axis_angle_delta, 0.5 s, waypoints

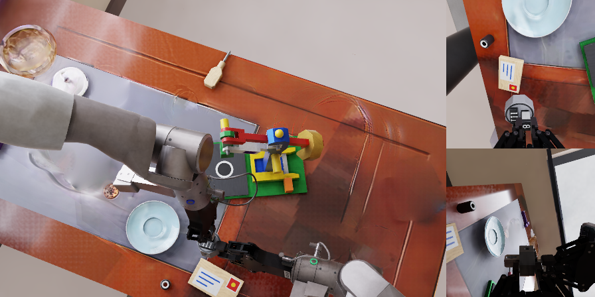R 248 1 143, -6 97 -22, 24 23 94, 22. L 266 36 165, -23 -24 -94, 97 1 -24, 11. Camera 149 -37 1093, 29 11 -95, 35 -94 0

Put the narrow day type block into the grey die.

right position: 0.0 0.0 0.0; gripper: 0.7
left position: -0.3 -0.3 -0.9; rotation: -0.29 0.89 -0.35 0.2; gripper: 0.0
